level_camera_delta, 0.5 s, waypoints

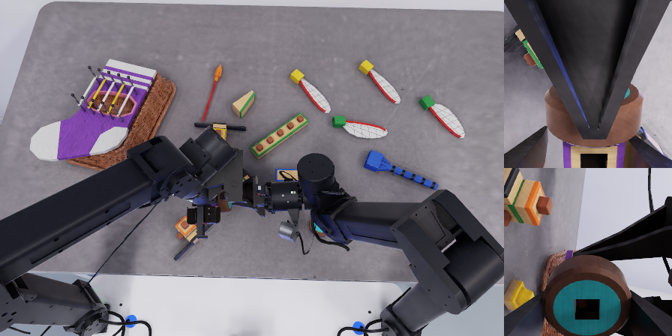R -45 707 239, -99 16 1, -16 -98 -14, 51. L -78 710 241, 18 97 15, 2 14 -99, 44. Camera 824, 0 92 39, 100 0 0

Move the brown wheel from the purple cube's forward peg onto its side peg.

R500500500500500500485 L489464494499499503501
